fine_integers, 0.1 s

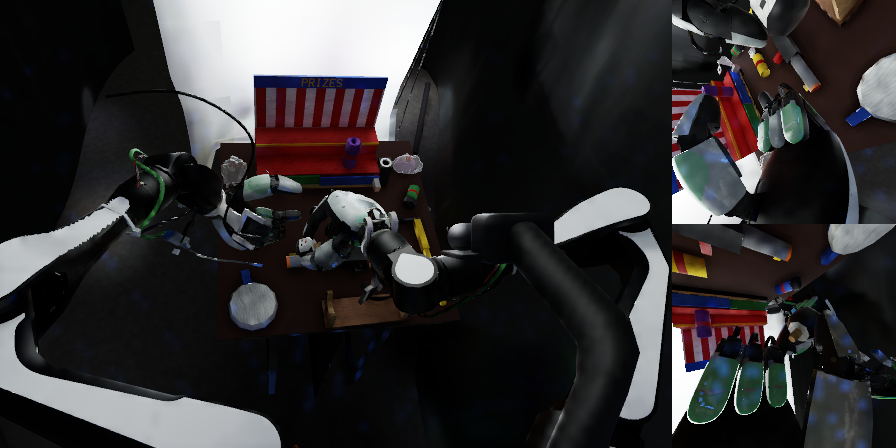R 332 58 149, 15 92 -37, -98 17 4, 35, tips 46 101 69, 47 42 74, 21 76 6, 35 73 -11, 48 72 -25. L 434 71 133, 50 -86 -1, -9 -4 -99, 56, tips 30 -110 75, 31 -28 78, 20 -73 13, 36 -71 1, 49 -73 -16. Camera -34 159 800, 52 -20 -83, -16 -98 13
33207,5811,14896,-13150,16056,9334,3467,4553,10101,6863,4737,4219,7357,2148,7600,559,3456,7350,-1056,4807,7247,-2498,43415,7095,13331,-6338,19446,-19730,5615,3020,-11026,7460,3076,-2830,7824,1995,-7308,1337,3573,-7147,132,4885,-7278,-1586

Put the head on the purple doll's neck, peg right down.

39360,4353,14575,-9548,16078,9152,0,4554,10105,6863,4737,4212,7359,2148,7599,559,3456,7350,-1056,4808,7247,-2498,43516,5476,13544,-8357,20016,-19939,5342,3018,-11043,7461,3074,-2813,7826,1995,-7308,1337,3573,-7147,132,4885,-7278,-1586
